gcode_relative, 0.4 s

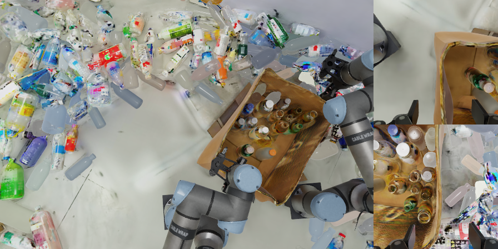R 474 -321 489, 0 0 -100, 83 -56 0, 70. L 165 91 469, 0 0 -100, 83 -56 0, 70. Camera 211 261 1550, 15 -1 -99, -8 -100 0

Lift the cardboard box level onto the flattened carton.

T1 G91 G1 X-0.3 Y-0.2 Z0.0 A0.0 B0.0 C0.0 S70.3
T2 G91 G1 X-0.4 Y0.0 Z-1.5 A0.0 B0.0 C0.0 S70.3
